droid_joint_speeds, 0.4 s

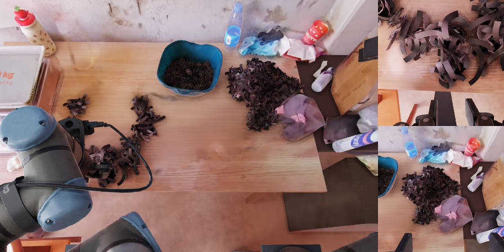R joints -72 -53 -111 -78 83 16, 373 -324 433, 51 1 -86, 1 -100 0, 88. L joints -58 -53 -148 -69 92 27, 244 272 99, 0 0 -100, 8 -100 0, 35. Camera 86 13 753, 43 0 -90, 0 -100 0

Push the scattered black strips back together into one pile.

[0.00, 0.00, 0.00, 0.00, 0.00, 0.00, 0.00, 0.01, -0.42, -0.33, 0.75, 0.00, 0.01, 0.59]
